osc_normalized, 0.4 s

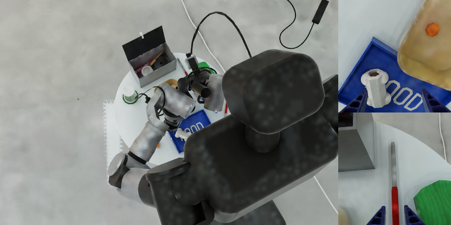R 413 -86 52, 67 -1 -75, -1 -100 0, 22. L 251 59 90, 3 -4 -100, 57 -82 5, 60. Camera -32 246 1377, 25 -13 -96, -47 -89 0

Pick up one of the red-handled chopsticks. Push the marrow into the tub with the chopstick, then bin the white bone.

[0.000, 0.000, 0.000, 0.000, 0.000, 0.000, 0.58, -0.179, -0.002, -0.042, -0.015, 0.101, 0.065, -0.18]
